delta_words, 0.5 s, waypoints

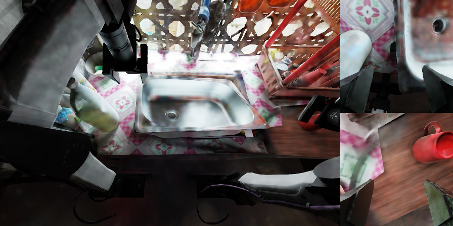R 575 439 186, 39 71 58, 89 -14 -43, 82. L -136 330 290, -7 96 28, 100 6 6, 79. Camera 558, 0 90 43, 100 -1 0

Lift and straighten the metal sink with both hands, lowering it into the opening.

R left 91 down 2 away 31 tipnear 19 ccw 17 tipleft 7 close 7 L right 4 down 95 away 67 tipnear 9 ccw 3 tipleft 6 close 6
